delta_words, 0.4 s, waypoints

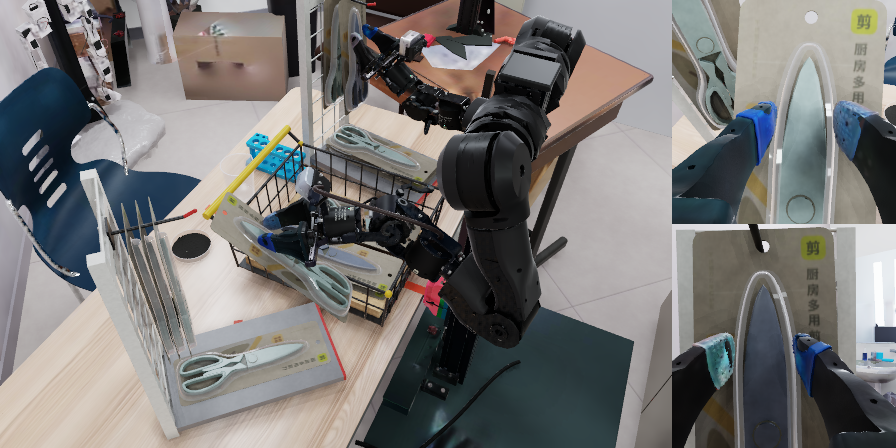R 50 621 1153, -67 -56 48, 57 1 82, 35. L -109 671 627, -98 19 5, 8 12 99, 35. Camera 965, 0 72 69, 100 0 0

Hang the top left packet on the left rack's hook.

R left 18 down 5 away 9 tipaway 2 tipleft 3 close 22 L left 3 up 33 near 31 tipaway 3 ccw 8 tipleft 16 close 22
